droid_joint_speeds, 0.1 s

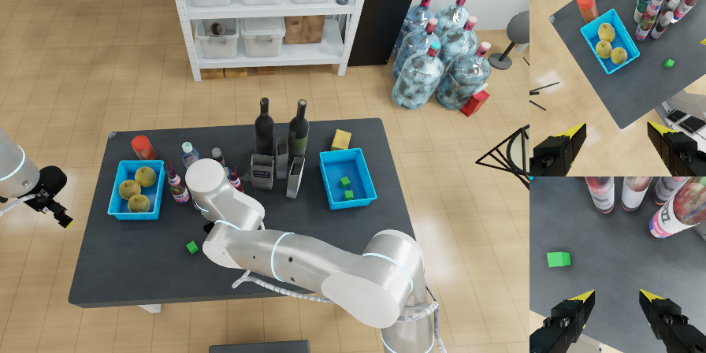R joints 55 -65 -16 96 -18 31 29, 517 87 100, 0 0 -100, 50 -86 0, 61. L joints -14 -3 12 83 47 -7 35, 501 547 316, 0 1 -100, -54 -84 0, 81. Camera 95 -17 1204, 50 -2 -87, -4 -100 0

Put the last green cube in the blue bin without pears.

[0.07, -0.54, 0.18, -0.67, 0.08, -0.23, 0.11, 0.27, 0.00, 0.00, 0.00, 0.00, 0.00, 0.00, 0.00, 0.05]
